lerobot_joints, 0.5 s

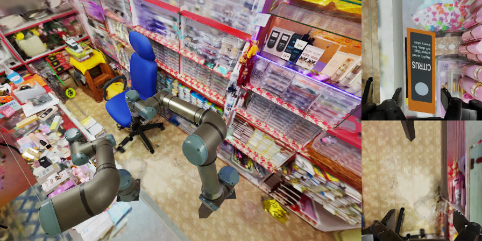R joints 134 -69 84 -102 -91 1, 348 219 198, -3 -4 -100, -69 72 0, 87. L joints 115 -114 145 -121 -91 -19, 183 538 92, 0 0 -100, -71 70 0, 62. Camera -343 13 1201, 60 -5 -80, -4 -100 3
{"right_j1.pos": 134.5, "right_j2.pos": -69.5, "right_j3.pos": 83.8, "right_j4.pos": -102.3, "right_j5.pos": -90.6, "right_j6.pos": 1.2, "right_grip.pos": 99, "left_j1.pos": 115.4, "left_j2.pos": -113.7, "left_j3.pos": 144.6, "left_j4.pos": -121.5, "left_j5.pos": -90.6, "left_j6.pos": -19.3, "left_grip.pos": 71}

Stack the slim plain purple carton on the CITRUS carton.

{"right_j1.pos": 134.5, "right_j2.pos": -69.5, "right_j3.pos": 83.8, "right_j4.pos": -102.3, "right_j5.pos": -90.6, "right_j6.pos": 1.2, "right_grip.pos": 100, "left_j1.pos": 124.4, "left_j2.pos": -119.8, "left_j3.pos": 136.7, "left_j4.pos": -107.6, "left_j5.pos": -90.5, "left_j6.pos": -27.3, "left_grip.pos": 25}
